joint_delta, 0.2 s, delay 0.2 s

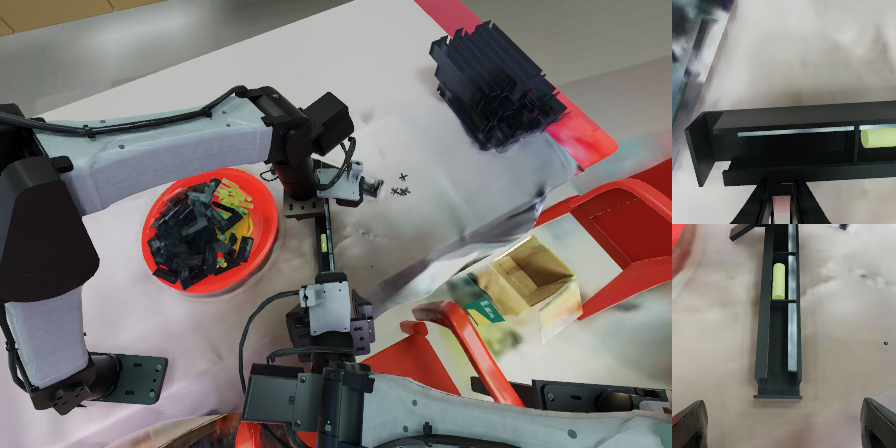R joints 88 124 84 -37 48 72, 137 34 57, 75 13 -65, 18 -98 1, 76. L joints -45 129 102 -61 3 39, 311 82 35, 0 -7 -100, -99 -11 1, 12. Camera 58 -1 563, 39 6 -92, 6 -100 -4

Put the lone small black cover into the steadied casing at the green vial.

R500500500500500500501 L499497528472500453488
